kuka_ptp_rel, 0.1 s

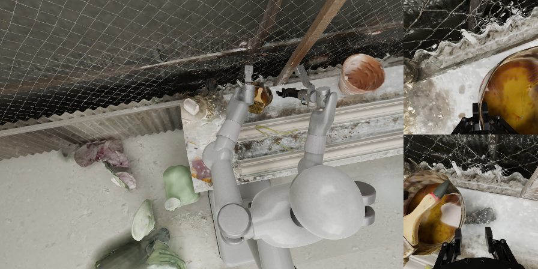R joints 33 0 13 -85 -59 68 79, 588 -209 194, 56 35 -75, 31 -93 -20, 34. L joints -68 -4 64 -38 -90 54 36, 631 -16 135, 41 -16 -90, -26 -97 5, 5. Camera 98 322 1357, 27 -5 -96, -17 -99 1

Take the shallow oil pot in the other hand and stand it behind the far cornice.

R: PTP_REL {A1 0.13, A2 -0.10, A3 -0.03, A4 0.10, A5 -0.03, A6 0.02, A7 -0.15}
R: GRIP(33.5)
L: PTP_REL {A1 -0.46, A2 -1.13, A3 0.11, A4 1.86, A5 0.17, A6 -0.33, A7 -0.16}
L: GRIP(0.0)
